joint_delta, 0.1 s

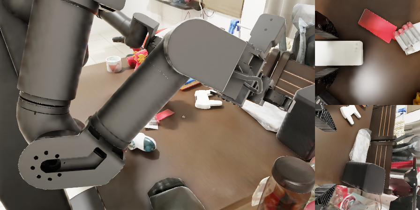R joints 22 -12 -30 -153 1 72 45, 374 -329 273, 78 23 -58, 26 -96 -3, 105. L joints -51 44 -92 -101 -33 17 -65, 347 153 14, 0 0 -100, -67 74 0, 67. Camera -109 -639 598, 41 71 -56, 86 -50 -1

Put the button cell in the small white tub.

L491510508465502515472501
